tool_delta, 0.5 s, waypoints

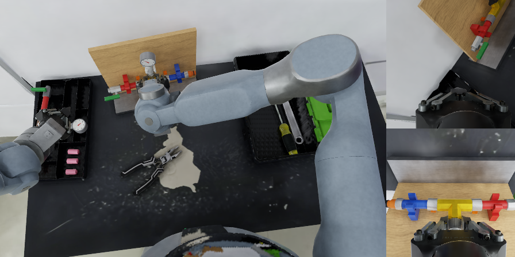R -130 804 465, -17 68 71, -97 0 -23, 24. L -360 774 341, -1 67 74, 64 57 -52, 0. Camera 940, 0 94 34, 100 0 0

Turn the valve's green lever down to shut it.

R496499502500499500476 L584539560498501499500
